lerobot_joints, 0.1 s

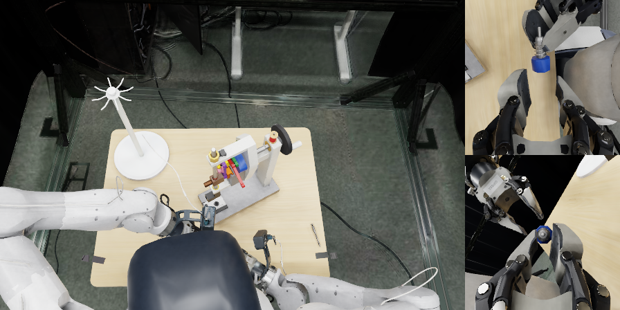R joints -62 -18 -7 -127 -8 -12 -33, 247 -36 167, 55 84 1, 51 -33 -80, 16. L joints -15 -52 42 -118 3 -23 -15, 253 15 177, -23 -64 -73, -96 4 26, 33. Camera 17 -44 1255, 44 -3 -90, -1 -100 2
{"right_j1.pos": -61.6, "right_j2.pos": -18.5, "right_j3.pos": -7.5, "right_j4.pos": -126.8, "right_j5.pos": -8.5, "right_j6.pos": -12.4, "right_j7.pos": -33.1, "right_grip.pos": 12, "left_j1.pos": -14.9, "left_j2.pos": -51.8, "left_j3.pos": 41.7, "left_j4.pos": -117.8, "left_j5.pos": 2.6, "left_j6.pos": -23.3, "left_j7.pos": -14.7, "left_grip.pos": 26}

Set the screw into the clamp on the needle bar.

{"right_j1.pos": -61.6, "right_j2.pos": -18.5, "right_j3.pos": -7.5, "right_j4.pos": -126.8, "right_j5.pos": -8.5, "right_j6.pos": -12.4, "right_j7.pos": -33.1, "right_grip.pos": 0, "left_j1.pos": -17.0, "left_j2.pos": -49.7, "left_j3.pos": 42.1, "left_j4.pos": -118.6, "left_j5.pos": 2.0, "left_j6.pos": -25.0, "left_j7.pos": -15.7, "left_grip.pos": 26}
